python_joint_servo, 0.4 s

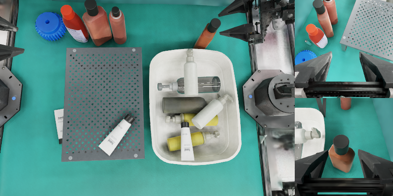R joints -84 -16 58 -108 -65 55, 205 -268 152, 4 86 -51, 100 -5 0, 56. L joints 20 -58 47 1 54 -2, 78 259 277, 26 -67 -69, -93 -36 0, 49. Camera -127 -8 691, 18 -5 -98, 0 -100 5
right.servo_j([-1.468, -0.288, 1.013, -1.888, -1.128, 0.953])
right.gripper.move(0.056)
left.servo_j([0.345, -1.006, 0.820, 0.015, 0.943, -0.030])
left.gripper.move(0.049)

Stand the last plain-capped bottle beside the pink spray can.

right.servo_j([-1.371, -0.245, 1.020, -1.812, -1.050, 0.920])
right.gripper.move(0.055)
left.gripper.move(0.050)
